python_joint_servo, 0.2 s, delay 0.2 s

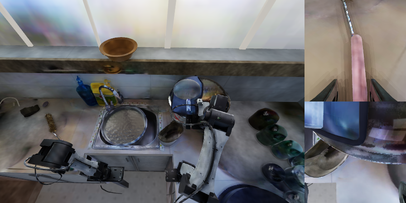R joints -22 64 91 -92 -11 -19, 196 -273 314, 47 2 -88, 0 -100 -2, 98. L joints 83 103 23 40 36 26, 143 557 16, 66 54 -52, 63 -78 0, 35. Camera -122 -49 887, 62 1 -79, 2 -100 0
right.servo_j([-0.384, 1.117, 1.594, -1.599, -0.195, -0.329])
right.gripper.move(0.098)
left.servo_j([1.440, 1.804, 0.406, 0.697, 0.622, 0.461])
left.gripper.move(0.035)

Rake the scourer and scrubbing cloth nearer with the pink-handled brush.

left.servo_j([1.433, 1.817, 0.403, 0.691, 0.606, 0.452])
left.gripper.move(0.000)
